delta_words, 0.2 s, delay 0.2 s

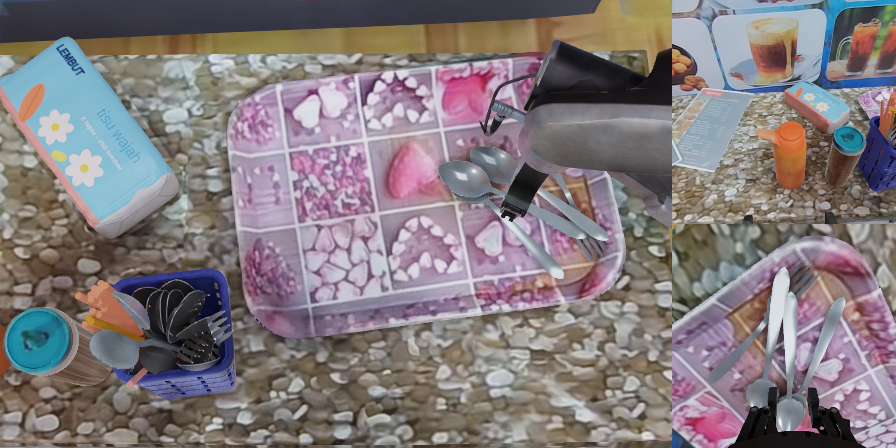R 193 895 281, -1 100 0, -43 -1 -90, 29. L -392 701 -61, 0 58 82, 100 2 -1, 69. Camera 959, 0 97 26, 100 0 0

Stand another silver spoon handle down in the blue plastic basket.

R right 2 down 2 away 1 tipright 1 open 1
